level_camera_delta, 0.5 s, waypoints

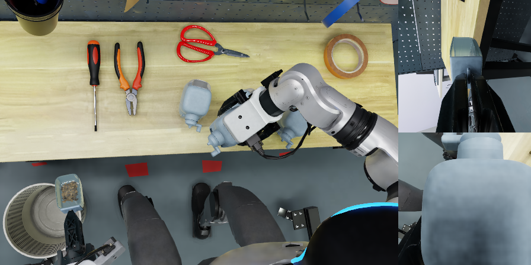R 194 723 82, -41 86 -30, -58 1 81, 60. L -96 820 -82, -18 34 92, 14 94 -32, 4. Camera 876, 18 98 10, 98 -18 0

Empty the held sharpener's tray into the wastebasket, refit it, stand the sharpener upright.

R500500500500500500460 L467515480492478503496
